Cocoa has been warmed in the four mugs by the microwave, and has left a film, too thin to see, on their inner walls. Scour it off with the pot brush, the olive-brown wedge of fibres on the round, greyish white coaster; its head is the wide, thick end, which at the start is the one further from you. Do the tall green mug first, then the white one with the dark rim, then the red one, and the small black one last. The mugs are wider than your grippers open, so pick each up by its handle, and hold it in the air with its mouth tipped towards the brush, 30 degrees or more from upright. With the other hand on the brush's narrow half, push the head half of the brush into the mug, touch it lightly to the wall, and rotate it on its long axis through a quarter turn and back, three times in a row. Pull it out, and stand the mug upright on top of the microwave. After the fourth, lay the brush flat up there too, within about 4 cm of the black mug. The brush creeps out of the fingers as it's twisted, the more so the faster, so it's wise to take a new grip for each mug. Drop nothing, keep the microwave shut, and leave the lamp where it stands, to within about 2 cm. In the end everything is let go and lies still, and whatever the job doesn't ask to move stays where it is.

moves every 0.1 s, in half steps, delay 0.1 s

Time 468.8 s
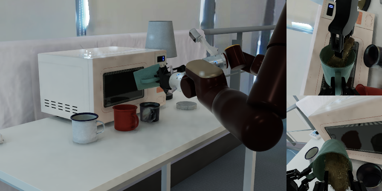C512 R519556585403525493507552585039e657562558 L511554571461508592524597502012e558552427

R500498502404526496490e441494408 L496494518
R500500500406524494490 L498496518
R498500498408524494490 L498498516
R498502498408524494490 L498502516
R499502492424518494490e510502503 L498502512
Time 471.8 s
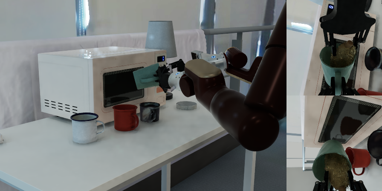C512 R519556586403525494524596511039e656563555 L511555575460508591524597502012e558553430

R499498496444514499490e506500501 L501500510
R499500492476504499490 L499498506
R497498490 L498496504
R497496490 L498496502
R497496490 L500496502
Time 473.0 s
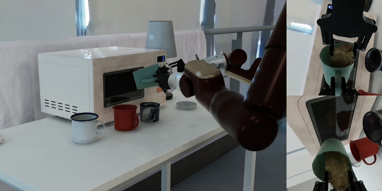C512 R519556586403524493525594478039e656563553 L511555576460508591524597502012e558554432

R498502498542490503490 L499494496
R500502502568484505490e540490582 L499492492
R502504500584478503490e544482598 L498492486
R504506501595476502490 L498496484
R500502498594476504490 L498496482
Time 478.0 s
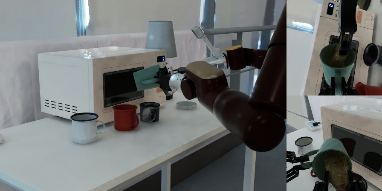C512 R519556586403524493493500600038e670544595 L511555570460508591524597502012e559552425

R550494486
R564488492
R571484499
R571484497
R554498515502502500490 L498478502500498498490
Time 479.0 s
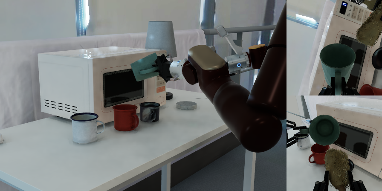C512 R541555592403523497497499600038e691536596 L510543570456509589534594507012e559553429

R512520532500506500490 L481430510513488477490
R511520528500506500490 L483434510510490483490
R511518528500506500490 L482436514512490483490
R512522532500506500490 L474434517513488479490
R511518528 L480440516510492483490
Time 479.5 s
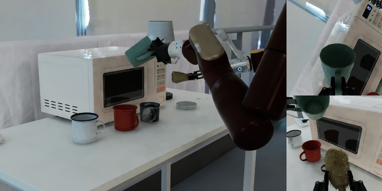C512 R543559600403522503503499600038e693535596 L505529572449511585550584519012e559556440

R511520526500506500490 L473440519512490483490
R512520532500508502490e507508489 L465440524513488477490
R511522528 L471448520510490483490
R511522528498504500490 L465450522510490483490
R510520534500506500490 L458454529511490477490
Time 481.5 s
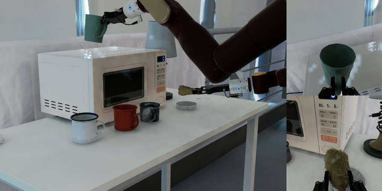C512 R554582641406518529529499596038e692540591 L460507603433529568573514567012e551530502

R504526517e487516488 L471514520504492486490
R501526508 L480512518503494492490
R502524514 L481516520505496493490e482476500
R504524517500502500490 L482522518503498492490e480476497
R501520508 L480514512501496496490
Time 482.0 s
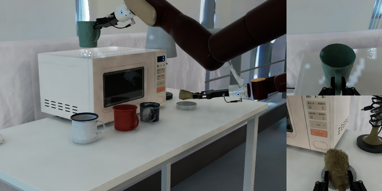C512 R556588647407517532533499595038e689543589 L453513609433533566570501571012e547522504

R498518500 L489510509
R498516498 L497510508
R498514498 L497510506e482498486
R499516496 L499512506e478498481
R497512496 L494506499
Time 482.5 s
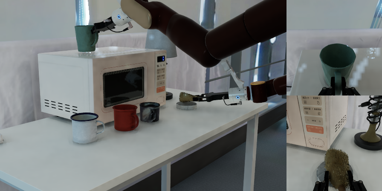C512 R556591649407517533533499594038e687545589 L450517610433534565569498572012e545520504

R497512494 L500504502
R497514494 L500506502
R497514492 L500506502
R497508492 L502504502e491498493
R499506492 Le491498493
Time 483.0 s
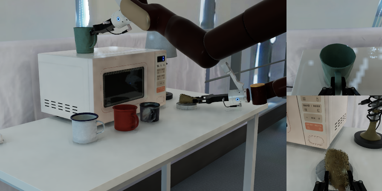C512 R556593649407517533533499594038e685545589 L450518610432534565569499572012e543520502

R499506492
R499506492
R499506492
R499504492
R499504494
R499504496
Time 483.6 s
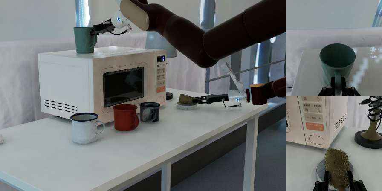C512 R556593648407517533533499594038e685545589 L450518610432534565569500572012e542520501

R500504498
hold
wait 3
R500500500500502500529 L500502500500500500528
R500500500500502500529 L500502500500500500528
R500498500500500500524 L500500500500500500523
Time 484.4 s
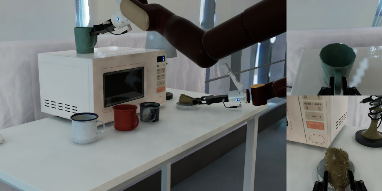C512 R556594648407518533533499594050e685546588 L450518611432534565569500572025e542520501

R498494502500500502507 L500500500500500500506
R498494504
R499494504
R500496502
L514492486
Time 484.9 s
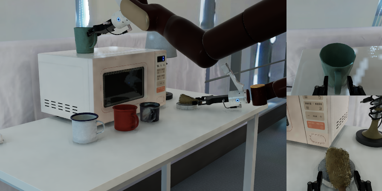C512 R556594647407517533533499594065e685546588 L450518611432534565569500572039e542521501

L528486473
L532496458
L533510446e499560449
L530526439e498560439
L530530441
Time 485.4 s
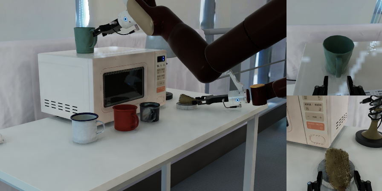C512 R556594648407517533533499594065e685546588 L457519601432535565569499572039e544531494

L533532446
L531534446
L528534443500496500500e513546443
L528536441500494500500e515542444
L528534443500490502500
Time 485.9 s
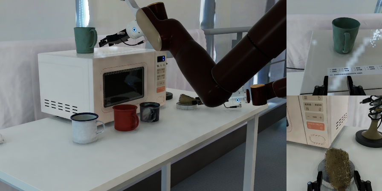C512 R556594648407517533533499594065e685546588 L465527587431534564568500574039e548544481

L529536445500486500500
L527538445500486498500
L527538445500486498500e533534460
L523542445500484500500e530530456
L523544449500484502500
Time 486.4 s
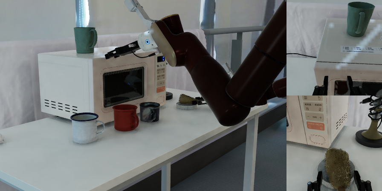C512 R556594648407517533533499594065e685546588 L471536572423535554558500582039e557554472

L522552454500486500500
L518556458500486500500
L516558458500484500500
L516558458500484498500e529516463
L516556456500486498500e525512461
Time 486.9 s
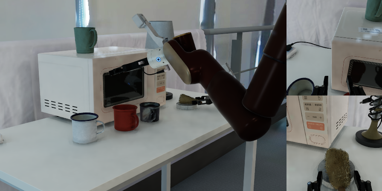C512 R556594648407517533533499594065e685546588 L475550560416534542545500589039e567560463

L512554453498486500500
L514556455498486500500
L514556455500484500500
L512560455500484500500
L510562457500486498500e520504472
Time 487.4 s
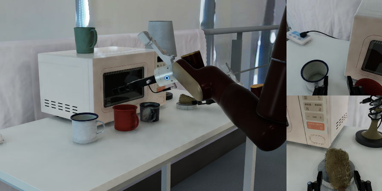C512 R556594648407517533533499594065e685546588 L477563548411534530532500595039e574563456

L506562456498486498500e516502474
L501556458498486500500
L503536474498490500500
L499532480498492500500
L494528483500492500500
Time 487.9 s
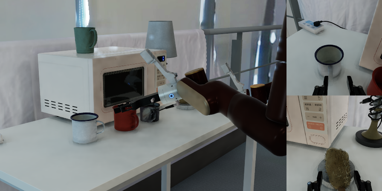C512 R556594648407517533533499594065e685546588 L478575539408534520521500598039e578564451

L494534481500492500500
L492524483500492500500e495498495
L496518487e491498495
L492508497
L490508499
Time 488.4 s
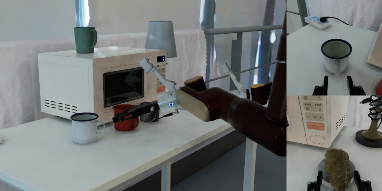C512 R556594648407517533533499594065e685546588 L477582535407535515516500599039e578564451

L488508498500498500500
L486508496
L486506496502496500500
L490506497
L494502499
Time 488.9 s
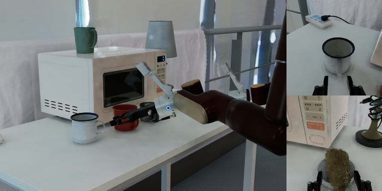C512 R556594648407517533533499594065e685546588 L475585535407535513514500599039e577564451

L496498499
L496496501
L496496501
L496496499
L498496500
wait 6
L489504507500498500500
R500500500498502500500 L476508511500496500500
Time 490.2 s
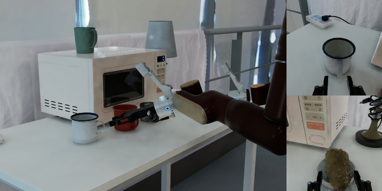C512 R556594648407517533533499594065e685546588 L474585535407535513514500599039e577564452

R498500502 L470510512500496500500
R496498499500502500500 L473510509500496500500
L477510507
R496498498498502500500 L481510506
L484508502e477494503
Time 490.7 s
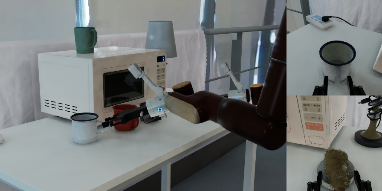C512 R555593648408517534535500594065e685546588 L467587538407534510511499599039e574563457

R498498498498504502500 L486508500e476494499
L486504500
R496500498 L488506502
R498500500498502500500 L490506503
R498498500498504500500 L492506499
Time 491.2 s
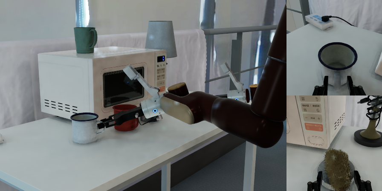C512 R555593648408518535536501593065e685546588 L464588538407534510511499599039e570562458

R498498500498504502460 L496504499498500500461
R498500498498502500460 L498502498498498500461
R500502500500500500460 L500502498498498500474
R502500502500500500460 L500504500498500500488
R502502502500502500460 L500504498498500500488e493498493
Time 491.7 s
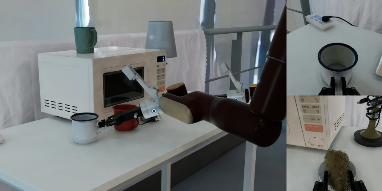C512 R555593647408517536537502593040e685546587 L463588538407535509510499600013e569562459

R500500502500502500460 L500504498498500500488
hold
hold
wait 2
R499486490 L508482503498504504490
R498472484 L513460506495506505490
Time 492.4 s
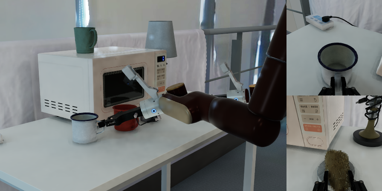C512 R555592647409518537538502592040e687546588 L464588538407534510511502599013e568561457

R496454467500494500490 L519446512490514515490
R496444453500488498490 L520442517485524522490
R495440449502488498490 L524456517481526522490
R497442449502488500490 L526454517481526522490
R498466467500492500490 L516470514488516513490
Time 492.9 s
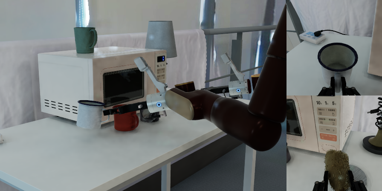C512 R554581637407519531531501595040e692542589 L468578541405523521525517595013e566560449

R498468469500492500490 L517472512488514515490
R496458457500490498490 L526462519483522520490
R494444451502488498490 L531458522481526524490
R495444449500488500490 L531460524481526524490
R495444449500488500490 L533464526481526522490
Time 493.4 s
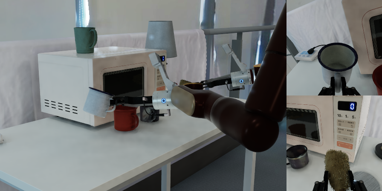C512 R552571626405520522523501597040e697537592 L474570545407513535538537585013e561557440

R495446447502488498490 L533462526481526522490
R498464469502492500490 L520472517490516515490
R498466469500492500490 L522474519490516515490
R497460459500490498490 L531470526485522520490
R492452453502490500490e506492503 L534466531483526522490
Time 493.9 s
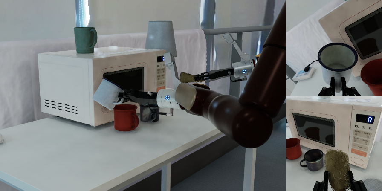C512 R551560614403522512513501599040e700532594 L482565550415505553545557568013e554552432

R492462457500490500490e502498500 L536470531481526522490
R492472455500490500490 L536470531481526524490
R490478454500492500490 L538472533481526524490
R488482454500492500490 L536474533481526524490
R486484452500492500490 L538476533483526522490
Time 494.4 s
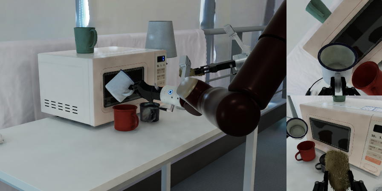C512 R550554604403523505506500600040e699532594 L490561557428502569546576546013e547545428

R482486453500492500490 L538476531483526522490e477476491
R480486453500490500490 L540476533481526524490
R478488455500490500490 L538476531483526524490
R475488456500492500490 L539478529483526522490
R484490472 L524482517490516513490
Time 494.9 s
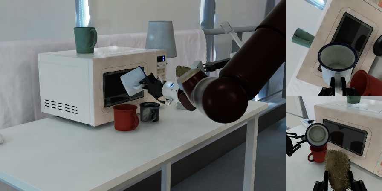C512 R545552592403524498498500600040e695534595 L499558565445503583537591521013e541538425

R485492478500496502490 L522482515493512511490
R481496479502494500490 L528486518490516513490
R481498479 L526482517492516513490
R485496488500496500490 L519482512494510511490
R487500492 L517486510497508508490
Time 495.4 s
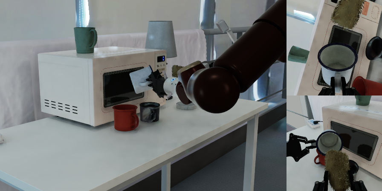C512 R541550587403524494494500600040e691538595 L505557568455507589529595508013e537534425

R488502496 L517488510497506506490
R488502496 L517488510497506506490
R488502496 L519486511498506504490
R488502498 L517488508498506504490
R492502499 L513488508499504504490
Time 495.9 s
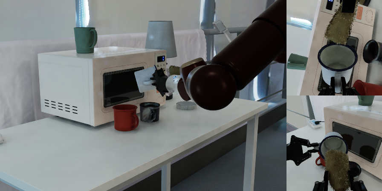C512 R538551585403524494493500600040e688539595 L508557570459509591526597502013e536533425

L507490505
L505490505
L505488505
L506490503
L506490503
L504492502
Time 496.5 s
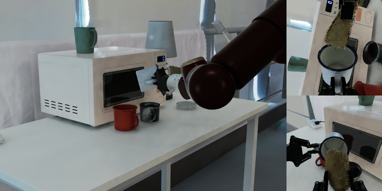C512 R537551585403525494493500600040e687540595 L509556570460509591525597501013e536532426

L502494502
hold
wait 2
R485502494
R467506490
R451510490
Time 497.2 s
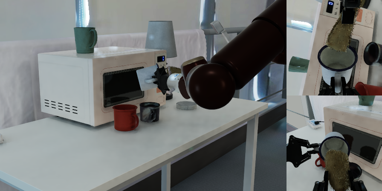C512 R535551585403525494494500600040e685541594 L510555570460509591525597502013e536532426

R444512495
R462506497
R470506498
R468508500
R470508500
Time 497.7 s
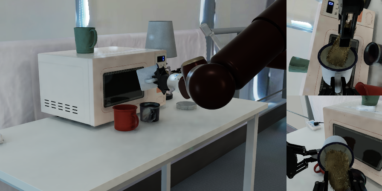C512 R525554584403524494494500600040e675545593 L510555570460509591525597502013e536532426

R480504501
R483504504
R485504504
R485502504
R485502504
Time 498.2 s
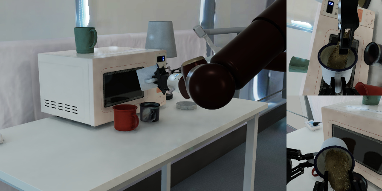C512 R520555585403525494494500600040e669546593 L510555570460509591525597502013e536532426

R487502504
R491502505
R493500507
R495500505
hold
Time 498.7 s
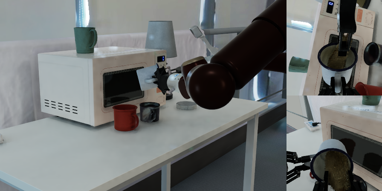C512 R517555586403524493493500600040e667547593 L510555570460509591525597502013e536532426

hold
hold
R502500502478504499490 L500498502
R502500502458510497490 L498494504
R501502504434518495490 L497492508
R500500502416522495490 L495490509
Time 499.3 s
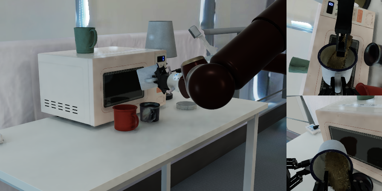C512 R517555586403524493498523597040e666549589 L510555571460508591525597502013e535532426

R502502502408524494490 L494492513
R501502504406524494490 L494496515
R501502504406526494490 L494500515
R503502506406526494490 L494502515
R504502502408524494490 L496504514
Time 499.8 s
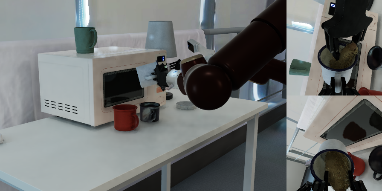C512 R517555586403524493518588545039e660560569 L509553575460508591525597502013e535533429

R501504504410524494490 L498506514
R502504502428518495490 L498508512
R502504502444514495490e496502483 L499508508
R502504500492502499490e522498535 L500502502
R502506496538490501490 L499498496
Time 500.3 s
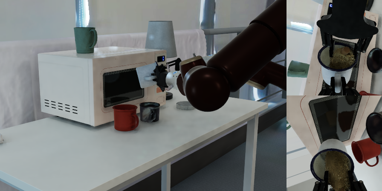C512 R517555586403523494524596483039e656562557 L509554578460508591525597502013e535534432

R502504496568482503490 L497494490
R501502494586478505490 L498494486
R502502496592476506490e533474587 L498496484
R503502494592474504490e529468588 L498498482
R501502494594474504490 L499502480
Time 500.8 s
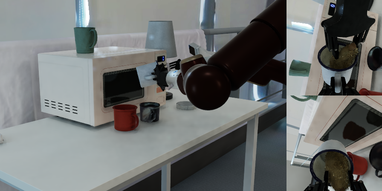C512 R517555587403523494517585550039e662558572 L509553575460508591524597502013e535533430

R501502494594474504490 L498502482
R502504496592476504490 L500508484
R502500500590478504490 L500508484
R502502498572482503490 L500510486
R502500502554486503490 L499510490
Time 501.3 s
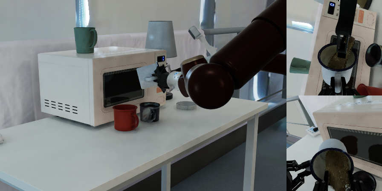C512 R517555586403524493498518598039e666549590 L510554571460508591524597502013e535532426

R502502502506498499490 L499506496
R500500502464508497490 L498500500
R500502502434516495490 L497496506
R501502504416522493490 L494492511
R501500504410524494490 L494494513
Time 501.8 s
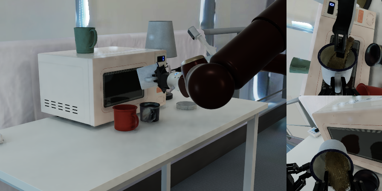C512 R517555586403524492502538592039e666550588 L510554572460508591524597502013e535532426

R501500504408526494490e478552402 L492496513
R501502504406526494490e471548395 L494500515
R504502502410524494490 L496502516
R503504504446514497490 L497504510
R501504504446514497490 L497504508
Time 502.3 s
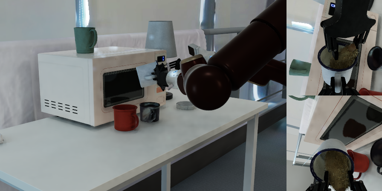C512 R517555586403524493520591535039e660560567 L509553575460508591525597502013e535534430

R501504504426518494490 L498506512
R502502500448514495490 L499506510
R502504502462512497490e502502496 L499506506
R502502500454512498490e507500505 L499504506
R502504496474504497490 L499506504
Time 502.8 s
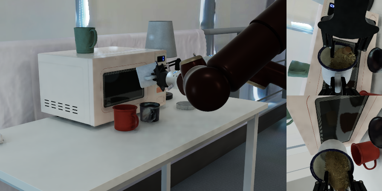C512 R517555586403523494524596484039e656562558 L509554577460508591525597502013e535535432

R502502496
hold
hold
R500500498522494501490 L498498498
R500500498542490503490 L497494494
R500500498566484505490 L498492488
